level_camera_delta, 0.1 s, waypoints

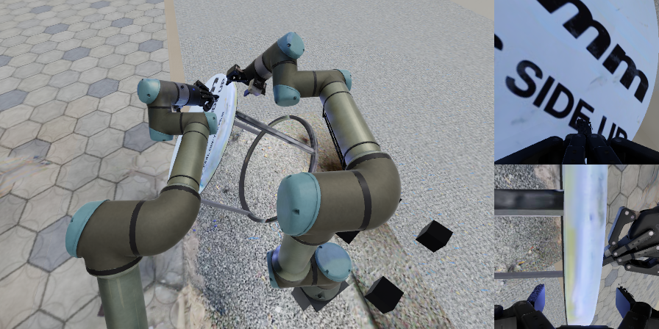R -42 553 832, -56 72 41, -80 -59 -6, 79. L -130 607 851, 57 52 64, -40 -51 77, 1. Camera 1321, 0 77 63, 100 0 0

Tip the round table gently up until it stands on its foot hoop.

R481518511499500499499 L505500499500500500499
